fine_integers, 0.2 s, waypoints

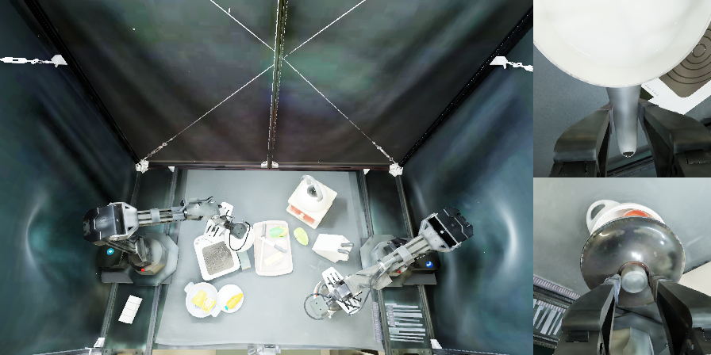R -136 -223 144, -1 2 -100, 86 51 1, 26. L 104 200 98, 1 1 -100, -91 42 0, 17. Camera -248 43 1250, 45 -2 -89, 0 -100 3
-13589,-22256,14383,-15440,-27202,-212,2611,10398,19987,9783,-16825,26437,46,1736

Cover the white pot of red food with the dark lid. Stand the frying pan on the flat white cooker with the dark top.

-13570,-22230,14294,-15452,-27219,-18,0,7216,22654,9349,-12343,28869,13,0
